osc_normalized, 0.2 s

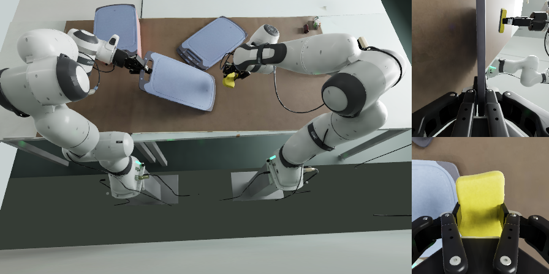R 406 -139 83, 6 37 -93, -12 -92 -38, 51. L 397 256 165, -20 -87 -44, -5 -45 89, 8. Camera -289 23 1041, 36 -2 -93, -4 -100 1

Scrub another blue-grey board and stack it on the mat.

[0.053, 0.147, -0.084, -0.005, 0.001, 0.005, 0.74, 0.002, -0.001, -0.083, -0.001, -0.002, 0.004, 0.99]
